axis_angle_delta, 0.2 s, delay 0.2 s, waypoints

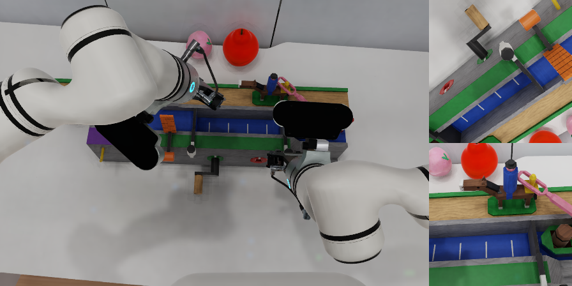R 356 -79 133, 51 1 -86, 2 -100 0, 29. L 432 73 221, 43 -23 -87, 58 81 8, 39. Camera 112 40 771, 38 2 -93, 6 -100 0

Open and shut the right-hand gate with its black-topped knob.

right position: 0.0 0.0 0.0; rotation: 0.23 0.02 0.97 0.1; gripper: 2.9
left position: 2.4 -0.2 0.8; rotation: -0.54 0.11 0.84 8.8; gripper: 4.0
